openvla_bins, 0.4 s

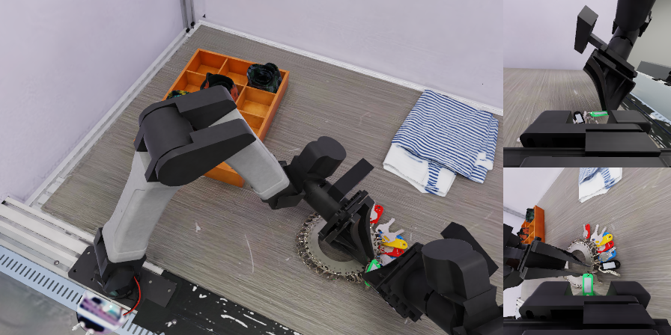R 205 196 662, -17 -14 97, 68 70 22, 18. L 210 165 713, 69 67 -27, -69 49 -54, 18. Camera 719, 1 -57 -82

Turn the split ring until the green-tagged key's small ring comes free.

132 133 129 128 128 129 0 128 128 128 129 128 128 62
